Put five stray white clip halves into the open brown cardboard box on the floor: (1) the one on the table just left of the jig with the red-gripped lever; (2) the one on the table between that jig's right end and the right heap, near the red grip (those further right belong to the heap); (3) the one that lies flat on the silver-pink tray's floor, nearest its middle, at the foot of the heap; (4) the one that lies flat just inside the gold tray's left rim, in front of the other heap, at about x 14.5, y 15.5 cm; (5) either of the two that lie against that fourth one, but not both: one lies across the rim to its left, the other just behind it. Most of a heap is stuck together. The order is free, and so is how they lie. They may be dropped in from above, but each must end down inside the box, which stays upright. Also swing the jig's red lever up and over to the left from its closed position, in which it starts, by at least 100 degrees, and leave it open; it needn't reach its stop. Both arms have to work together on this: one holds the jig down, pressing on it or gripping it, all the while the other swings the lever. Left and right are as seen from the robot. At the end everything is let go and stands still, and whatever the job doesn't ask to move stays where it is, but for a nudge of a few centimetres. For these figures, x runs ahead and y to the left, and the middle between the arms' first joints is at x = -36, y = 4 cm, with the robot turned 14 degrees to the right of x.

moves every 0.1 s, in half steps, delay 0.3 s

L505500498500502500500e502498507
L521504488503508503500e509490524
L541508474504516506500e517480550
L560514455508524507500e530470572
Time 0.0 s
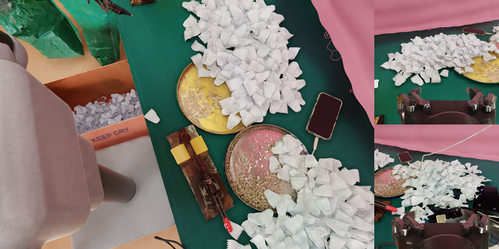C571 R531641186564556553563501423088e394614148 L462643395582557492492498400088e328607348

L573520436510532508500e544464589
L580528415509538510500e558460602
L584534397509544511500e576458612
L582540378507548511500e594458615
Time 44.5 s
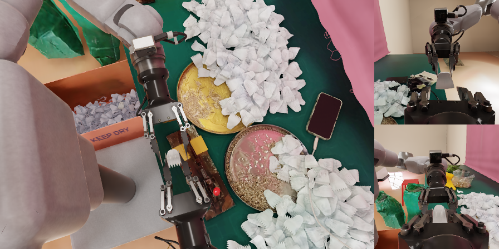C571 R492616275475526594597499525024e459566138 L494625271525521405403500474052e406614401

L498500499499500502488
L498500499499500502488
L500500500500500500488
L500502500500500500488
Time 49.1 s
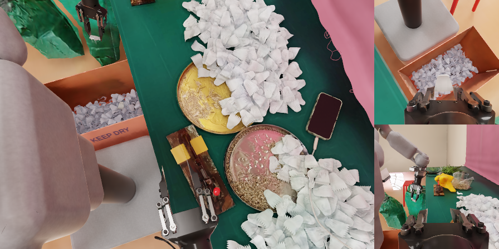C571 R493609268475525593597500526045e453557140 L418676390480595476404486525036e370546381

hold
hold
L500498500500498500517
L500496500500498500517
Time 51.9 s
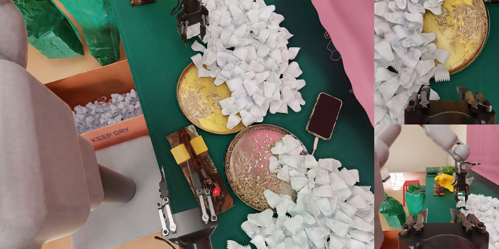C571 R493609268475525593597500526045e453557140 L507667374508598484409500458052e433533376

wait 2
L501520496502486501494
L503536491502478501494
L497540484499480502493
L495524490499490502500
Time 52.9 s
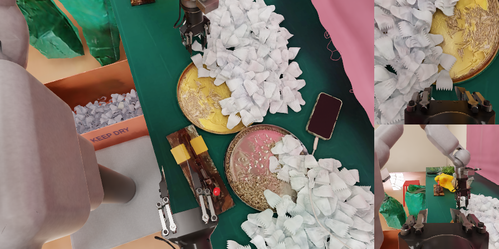C571 R493609268475525593597500526045e453557140 L509673372510598485416500446045e437535376

L501514498
L501512498
L503510499
L503512499
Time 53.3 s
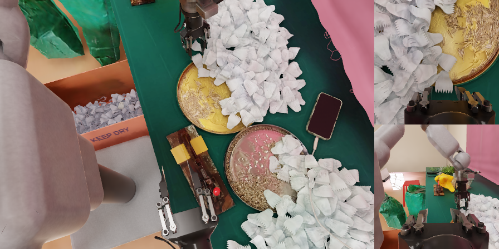C571 R493609268475525593597500526045e453557140 L509677371509598485416500446045e439537377

L504512499
L504508499
L506502500
L506500500
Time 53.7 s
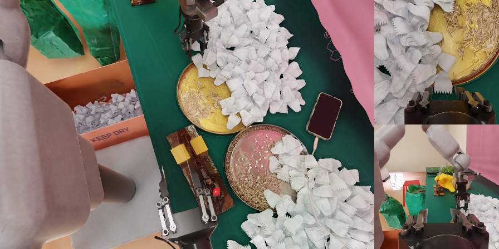C571 R493609268475525593597500526045e453557140 L508679371509599485416499446043e440538377

L506498500
L506498500
L506498500
L506498500
L506498500
L506498500
L506498500
L504498499
L504498499
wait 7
L504500499501500498494
L504500499501500498494
L503498499500500500488
L499498497498500499488
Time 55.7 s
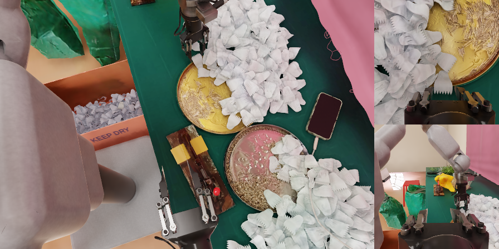C571 R493609268475525593597500526045e453557140 L509680371509599485416499445042e441539377

L498500499498500499488
L498500499500500500488
L498500499500500500494
L498500499500500500494
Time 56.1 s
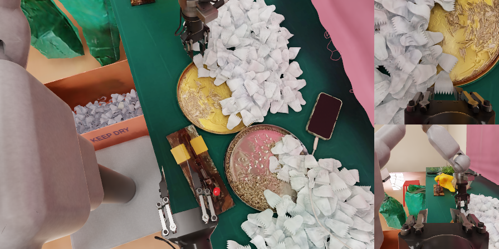C571 R493609268475525593597500526045e453557140 L509680371509598485416500445036e441539377

L494480506500500500494
L489460513500500500504
L489440515
L489434513
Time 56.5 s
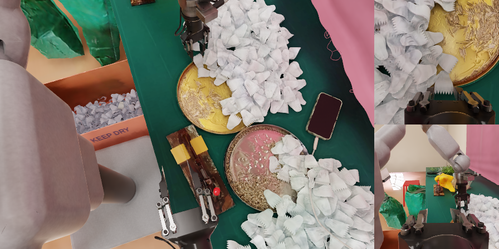C571 R493609268475525593597500526045e453557140 L509679371510598485416500445036e440538377

L491458508
L490488505
L487504502
L487504502
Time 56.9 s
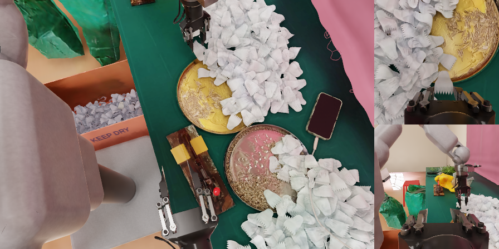C571 R493609268475525593597500526045e453557140 L509668373511598485416501446036e434534376

L487504500
L487504500
L489504502
L489504502
L489504502
L489504501
L489504501
L489504501
L489504502
L489504502
L491504501
L494502500
L494502500
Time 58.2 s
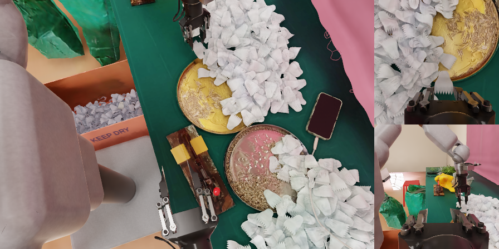C571 R493609268475525593597500526045e453557140 L509667373511598485416501446036e433533376

L494502500
L496502501
L496502501
L496502501
L496502501
L496502501
L496502501
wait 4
L487504500501496504500e502496494
L451520502502486511500e506486483
L397536505506474521500e507472467
L339542513512462532500e508460452
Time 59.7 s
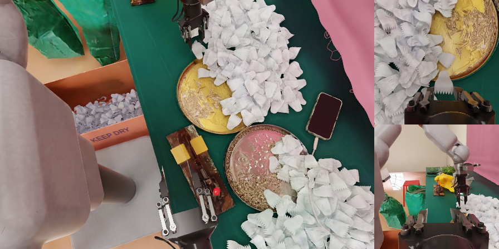C571 R493609268475525593597500526045e452557140 L508668373510598485416501445036e433533376

L292536520518450540500e508454439
L258518521521440545500e507452429
L235496515524434548500e505452424
L232472504528432548500e502454420
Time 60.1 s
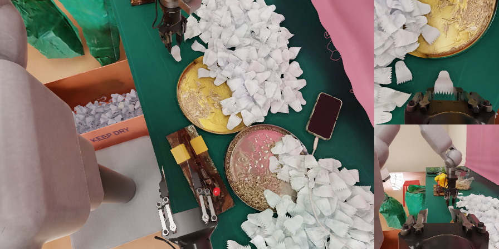C571 R493609268475525593597500526045e452557140 L484675375496600492432491427036e435527368

L250454484528436543500e499460423
L288446466524444536500e496466431
L340452460518454527500e495476446
L405468470509472516500e496486467
